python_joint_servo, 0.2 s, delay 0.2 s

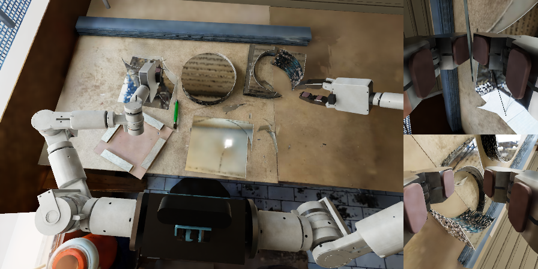R joints 50 53 -76 -63 12 -61 11, 623 -458 198, 44 63 -64, 40 50 77, 51. L joints -3 58 12 -112 -31 76 -3, 767 280 110, 84 0 -54, -54 3 -84, 15. Camera 68 -9 1088, 31 2 -95, 8 -100 1
right.servo_j([0.867, 0.933, -1.329, -1.095, 0.216, -1.066, 0.195])
right.gripper.move(0.051)
left.servo_j([-0.056, 1.011, 0.204, -1.959, -0.538, 1.328, -0.057])
left.gripper.move(0.015)

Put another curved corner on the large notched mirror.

right.gripper.move(0.050)
left.servo_j([0.035, 1.006, 0.262, -1.933, -0.406, 1.281, -0.121])
